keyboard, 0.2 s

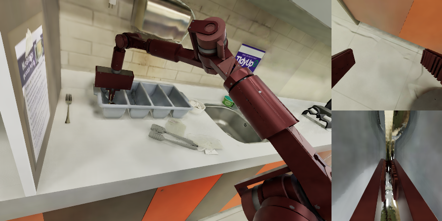R -154 438 708, -7 98 19, 93 0 38, 6. L -491 930 -125, -38 85 37, 70 0 72, 92. Base. Head -49 40. Camera 491, 16 51 84, 95 -30 0

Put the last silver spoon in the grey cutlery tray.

R> d1 f15 x6
